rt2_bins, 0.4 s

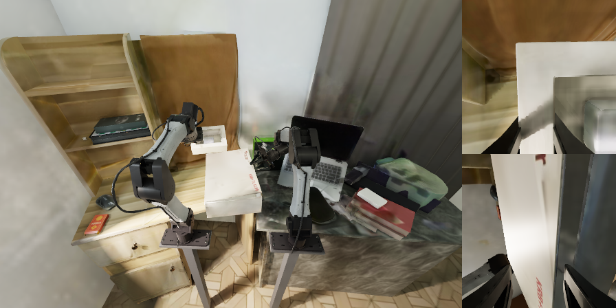R 331 -72 155, -14 84 -53, 9 -52 -85, 47. L 340 235 307, 71 15 -69, 20 -98 -1, 22. Camera -405 -8 742, 82 7 -57, 6 -100 -3

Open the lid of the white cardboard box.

0 126 139 127 131 130 125 131 124 130 146 126 118 126 255
